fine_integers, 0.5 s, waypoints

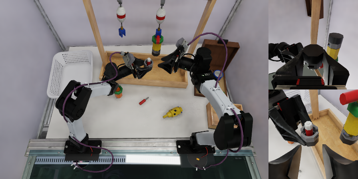R 352 -116 296, 45 89 -6, 89 -45 -5, 40. L 372 -48 242, 34 -92 20, 94 34 -1, 47. Camera -180 3 948, 50 2 -87, 0 -100 -2
35248,-11614,29598,-16094,-9382,-14742,3995,37159,-4822,24205,8198,11885,-10227,4667

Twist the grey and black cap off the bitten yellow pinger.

37056,-6382,30261,-15028,-9757,-15301,4036,37171,-4761,24308,8176,11893,-10210,3220
